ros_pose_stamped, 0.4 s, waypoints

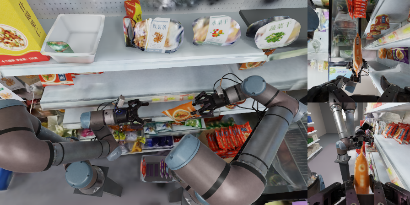R 340 -208 1320, -20 83 -52, 97 24 0, 38. L 297 -3 1328, 27 -96 0, 96 27 0, 87. Camera -89 -44 2042, 52 4 -85, 11 -99 3
right_pose: {position: {x: 0.3400, y: -0.2081, z: 1.3197}, orientation: {x: -0.539, y: -0.685, z: -0.303, w: 0.387}}
right_gripper: {position: 0.0380}
left_pose: {position: {x: 0.2974, y: -0.0032, z: 1.3276}, orientation: {x: 0.425, y: 0.566, z: -0.427, w: 0.563}}
left_gripper: {position: 0.0867}

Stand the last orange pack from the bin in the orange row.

right_pose: {position: {x: 0.3407, y: -0.2095, z: 1.3525}, orientation: {x: -0.527, y: -0.677, z: -0.316, w: 0.405}}
right_gripper: {position: 0.0001}
left_pose: {position: {x: 0.3188, y: -0.1153, z: 1.2995}, orientation: {x: 0.424, y: 0.548, z: -0.444, w: 0.568}}
left_gripper: {position: 0.0654}
